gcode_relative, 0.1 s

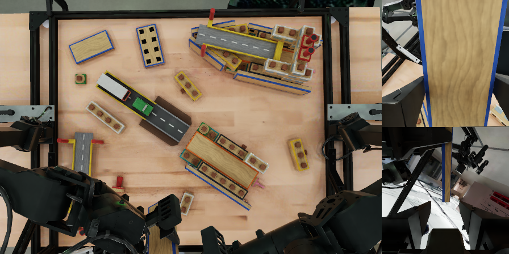R -248 -9 417, -49 84 -23, -65 -53 -54, 43. L -223 60 325, -66 -53 -53, -50 84 -22, 63. Camera -3 -2 851, 2 0 -100, -1 -100 0

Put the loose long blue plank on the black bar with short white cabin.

T1 G91 G1 X-3.4 Y6.0 Z-1.9 A0.0 B0.0 C0.0 S43.9
T2 G91 G1 X0.0 Y0.0 Z0.0 A0.0 B0.0 C0.0 S22.8
